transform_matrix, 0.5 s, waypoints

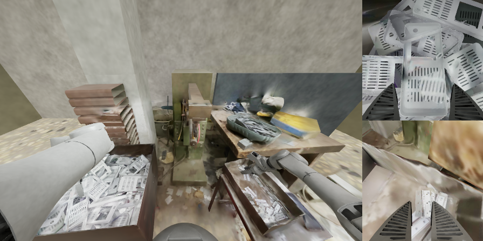R 542 -470 658, 41 17 -90, 57 -82 11, 44. L 409 649 717, -4 20 -98, 82 56 8, 119. Base. Camera 43 24 1405, 86 -1 -50, -1 -100 0
right matrix: 0.712 0.568 0.412 0.542 0.552 -0.816 0.171 -0.470 0.433 0.106 -0.895 0.658; gripper: 0.044
left matrix: -0.566 0.823 -0.041 0.409 0.802 0.562 0.203 0.649 0.190 0.082 -0.978 0.717; gripper: 0.119
base: 0.000 0.000 0.000

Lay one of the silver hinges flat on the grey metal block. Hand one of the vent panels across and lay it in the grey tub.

right matrix: 0.713 0.568 0.411 0.544 0.553 -0.816 0.170 -0.472 0.432 0.106 -0.896 0.662; gripper: 0.019
left matrix: -0.560 0.828 -0.042 0.409 0.806 0.555 0.205 0.651 0.194 0.081 -0.978 0.719; gripper: 0.077
base: 0.000 0.000 -0.001
